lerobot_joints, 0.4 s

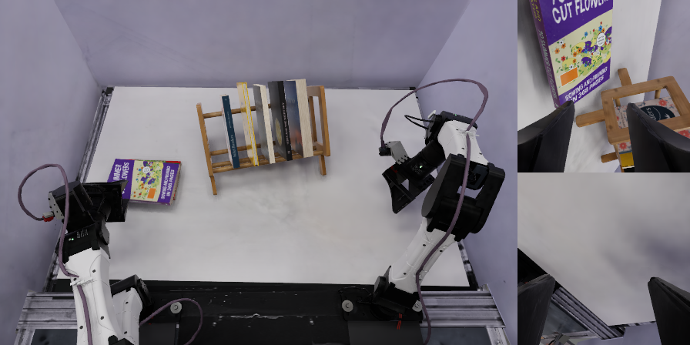R joints -22 113 87 -82 -15 -64, 265 -395 82, -16 35 -92, 61 -70 -38, 91. L joints 24 43 33 -28 10 -71, 257 354 161, 78 16 -60, 62 -6 79, 49. Camera -157 14 953, 51 -1 -86, -1 -100 0
{"right_j1.pos": -21.6, "right_j2.pos": 112.6, "right_j3.pos": 87.0, "right_j4.pos": -81.7, "right_j5.pos": -15.3, "right_j6.pos": -63.5, "right_grip.pos": 99, "left_j1.pos": 24.0, "left_j2.pos": 42.6, "left_j3.pos": 33.0, "left_j4.pos": -28.3, "left_j5.pos": 10.5, "left_j6.pos": -71.4, "left_grip.pos": 54}

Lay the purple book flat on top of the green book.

{"done": true}
